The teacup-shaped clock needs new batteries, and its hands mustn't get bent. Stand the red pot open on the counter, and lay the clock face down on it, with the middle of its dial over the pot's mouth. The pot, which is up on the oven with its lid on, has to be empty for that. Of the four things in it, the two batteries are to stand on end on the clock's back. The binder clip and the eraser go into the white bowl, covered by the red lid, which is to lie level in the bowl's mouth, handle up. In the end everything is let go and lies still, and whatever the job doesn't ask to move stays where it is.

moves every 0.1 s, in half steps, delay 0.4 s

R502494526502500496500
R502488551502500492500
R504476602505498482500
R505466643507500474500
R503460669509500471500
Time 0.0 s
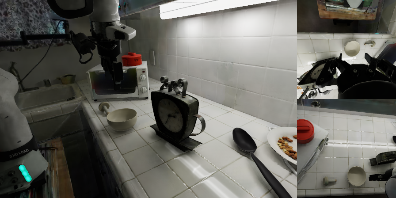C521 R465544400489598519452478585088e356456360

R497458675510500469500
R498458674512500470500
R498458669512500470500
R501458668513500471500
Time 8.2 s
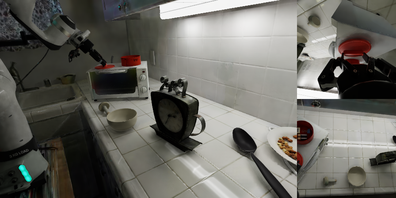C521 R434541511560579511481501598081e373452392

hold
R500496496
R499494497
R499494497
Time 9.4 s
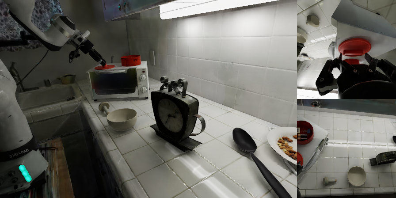C521 R434542511561579512480500598088e371452391

R489440494
R490418493
R533414486497504501500
R577418475496508500500
R623436468495512502460
R653450468494514503460
R660470472493514505460
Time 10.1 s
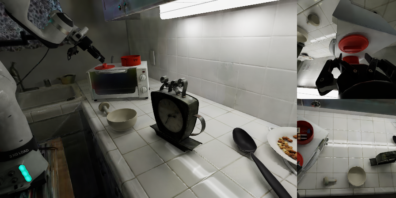C521 R434533510562577514481498598088e368452389

R654484483493512505466
R618510500493506505476
R585532511493502505486
R547532518494498506500
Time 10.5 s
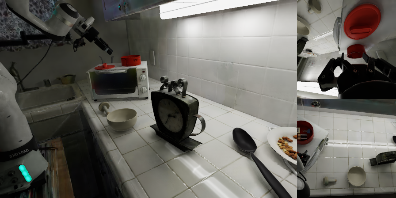C521 R453523504564576509489497599065e369452388

R525522520494498506500
R515510519
R511502517
R510502515
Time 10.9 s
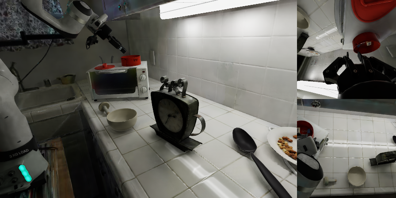C521 R467525502564577505493499600040e376452391

R510502512
R509504509
R506506506
R504504502
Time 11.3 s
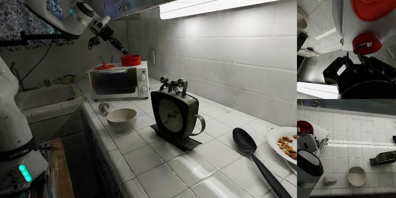C521 R468526503564577506493499600040e378452392

hold
hold
R497496496
R497496496
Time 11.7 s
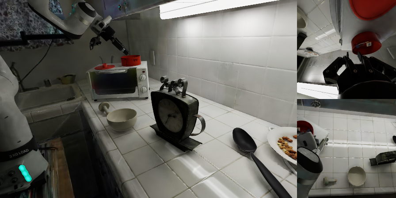C521 R469527504563578505493499600040e380452393

R497498496
R500498496
R500498496
R500498496
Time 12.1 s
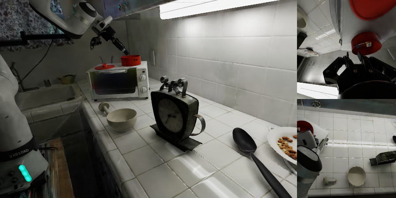C521 R469527504562578505492500600040e381453394

R497498496
R497498496
R504508497
R510520498
R521538500
R530556503
R528556506
R524550510506500501500
R515536515508500502500
R509524514509500500500
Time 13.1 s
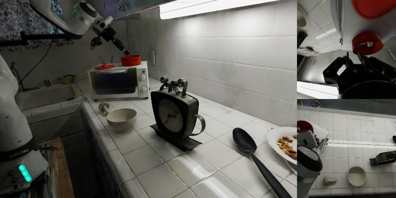C521 R471528503563577503492503600040e382453394

R504516514509500500484
R504512514509500500484
R502512513509500500476
R502514513509500500486
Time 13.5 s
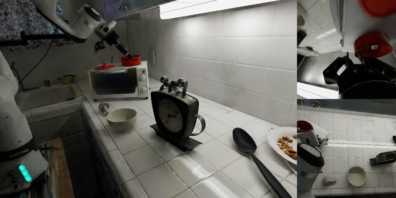C521 R474533503563578502492504600040e385453395

R502514508506500501484
R502512505504500502491
R501508503502500501487
R500504500502500501492
